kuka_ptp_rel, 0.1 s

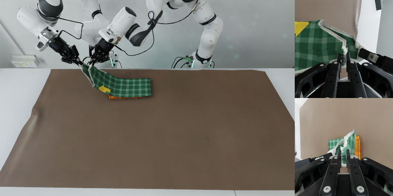R joints 10 -49 -34 -154 25 117 -19, 365 -411 245, 31 68 -67, 0 -70 -71, 12. L joints 59 -44 -115 -91 -67 153 -43, 352 -349 239, 36 -66 -66, 12 -67 74, 12. Camera 1052 -40 879, -59 0 -81, -1 100 1

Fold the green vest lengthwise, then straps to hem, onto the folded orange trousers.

R: PTP_REL {A1 0.24, A2 0.60, A3 -1.15, A4 0.18, A5 0.05, A6 -0.07, A7 -0.76}
R: GRIP(0.0)
L: PTP_REL {A1 0.71, A2 -0.60, A3 -0.69, A4 0.86, A5 -0.92, A6 0.43, A7 0.47}
L: GRIP(0.0)
